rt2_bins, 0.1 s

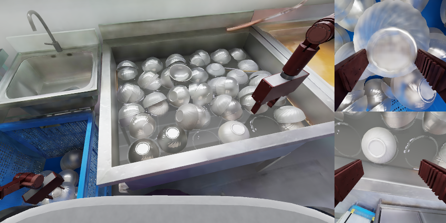R 460 -378 86, 0 0 -100, 40 -92 0, 76. L 247 658 -469, -1 -1 -100, 75 -66 0, 63. Base. Camera 63 5 582, 60 0 -80, 0 -100 1

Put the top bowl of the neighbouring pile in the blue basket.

0 128 128 128 128 128 128 45 128 130 124 129 128 128 116 128 128 128
